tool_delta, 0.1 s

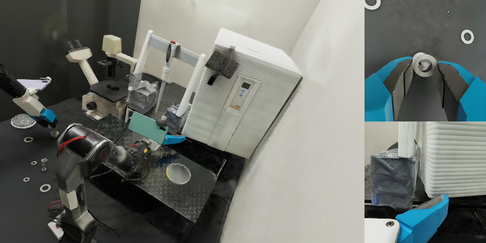R 97 568 786, 44 6 89, 90 -1 -44, 157. L -441 702 789, 26 87 43, 97 -23 -12, 31. Camera 782, 15 54 83, 96 -27 0

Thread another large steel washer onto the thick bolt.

R500500500500500500500 L503503509502497500489
